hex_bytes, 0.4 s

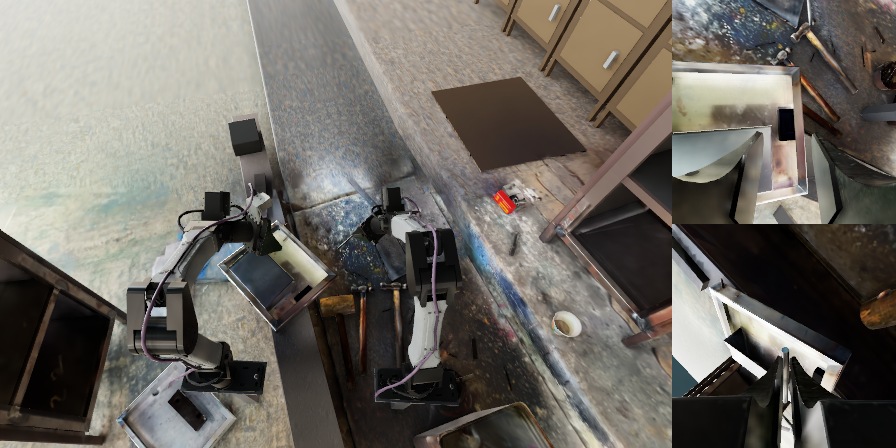R 71 948 598, -41 79 45, 57 61 -55, 5. L -171 839 497, 74 55 37, 61 -35 -71, 39. Camera 1362, 0 83 56, 100 0 0

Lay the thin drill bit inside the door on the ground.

6C66FE62B9E97F14EDFFF7D8A2190175F87371B904
